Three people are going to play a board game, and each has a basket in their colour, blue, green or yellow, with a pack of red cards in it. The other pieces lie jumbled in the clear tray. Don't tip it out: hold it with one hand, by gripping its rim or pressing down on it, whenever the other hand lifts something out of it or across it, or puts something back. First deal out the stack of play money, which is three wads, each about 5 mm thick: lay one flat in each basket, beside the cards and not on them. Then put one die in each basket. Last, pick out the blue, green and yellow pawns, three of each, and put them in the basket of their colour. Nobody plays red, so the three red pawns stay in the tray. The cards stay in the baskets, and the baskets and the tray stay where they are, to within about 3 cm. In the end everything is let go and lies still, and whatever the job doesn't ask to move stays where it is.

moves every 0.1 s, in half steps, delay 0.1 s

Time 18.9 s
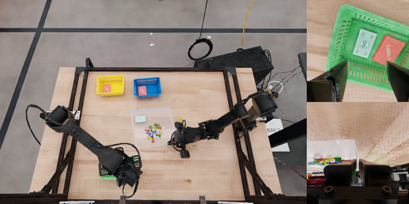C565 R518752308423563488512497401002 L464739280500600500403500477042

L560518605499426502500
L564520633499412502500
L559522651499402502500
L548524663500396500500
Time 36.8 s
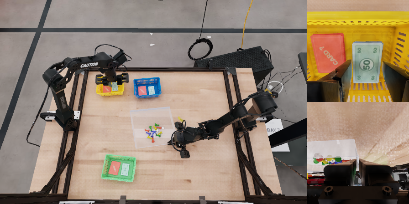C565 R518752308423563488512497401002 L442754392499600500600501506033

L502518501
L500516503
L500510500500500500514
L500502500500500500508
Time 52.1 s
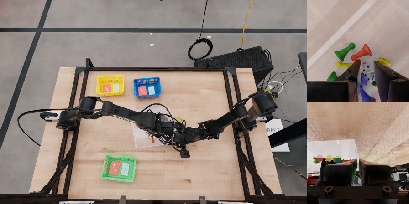C565 R518752308423563488512497401002 L505758327519596520570501429010

hold
hold
hold
L500500500500500500491
L500500500500500500491
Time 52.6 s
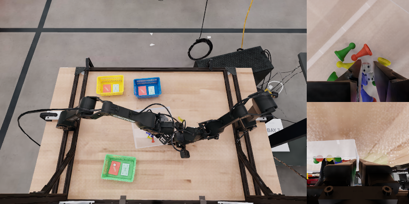C565 R518752308423563488512497401002 L505758327519596520570501429009

L500500500500500500492
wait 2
L497488498
L494478495
L495470494
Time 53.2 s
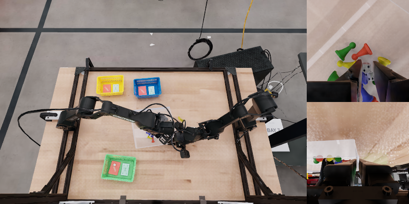C565 R518752308423563488512497401002 L504756327519596520570501429009

L495470494
L494470495
L494470495
L496480495
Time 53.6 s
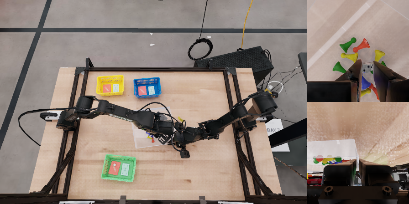C565 R518752308423563488512497401002 L503750325519596520570501429009

L500490497
hold
hold
hold
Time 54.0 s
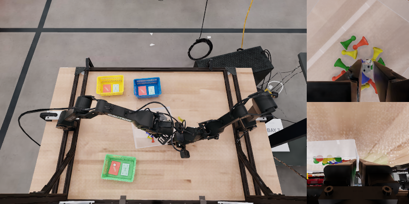C565 R518752308423563488512497401002 L503749325519596520570500429009

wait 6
L502500511
L499494542501502506492
L496488581499504512492
L487484614495506516492
L476480638492506519492
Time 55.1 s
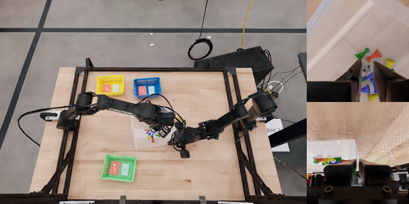C565 R518752308423563488512497401002 L502746339514597518569504428009

L464476652490508517492
L451474652487508518492
L442472645487508515492
L435472628485508511492
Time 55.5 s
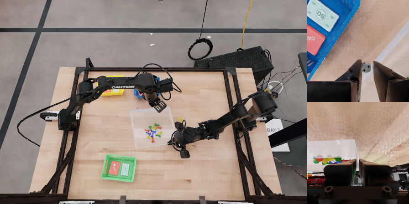C565 R518752308423563488512497401002 L493741369503600509565505424009

L437476607485506507492
L448482578488506503492
L468490544493504503492
L488496516
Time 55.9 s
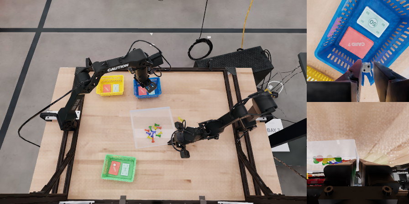C565 R518752308423563488512497401002 L483736386500600501562501421009

hold
hold
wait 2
L500514500
L500524500
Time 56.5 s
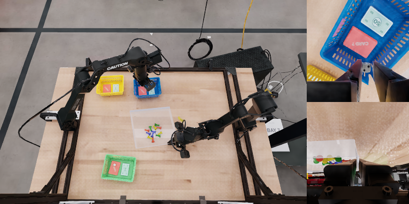C565 R518752308423563488512497401002 L483737386500600501562501421009

L500532500
L500530500
L500530500
L500526500
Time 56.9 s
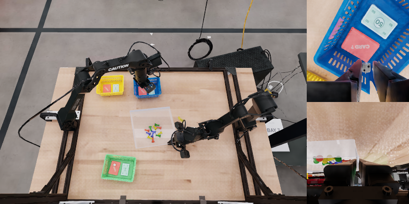C565 R518752308423563488512497401002 L483743386500600501562501421009

L500528500
L500528500
L500530500
L500530500
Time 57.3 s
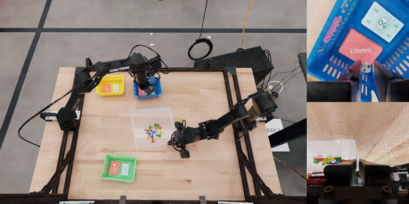C565 R518752308423563488512497401002 L483749386500600501562501421009

L500530500
L500528500
L502520501
L500514500
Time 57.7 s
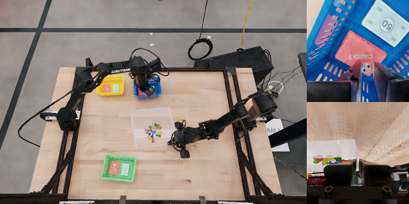C565 R518752308423563488512497401002 L483754386500600501562501421009

L498508499500500500514
L498504499500500500507
hold
hold
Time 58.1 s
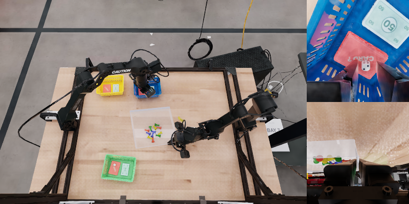C565 R518752308423563488512497401002 L483755386500600501562501421017

hold
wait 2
L500488500
L500476500
L500468500
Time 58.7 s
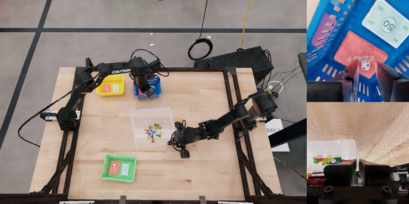C565 R518752308423563488512497401002 L482753386500600501562501421016

L500468500
L500472500500500500513
L500472500499500502513
L500468500500500500509
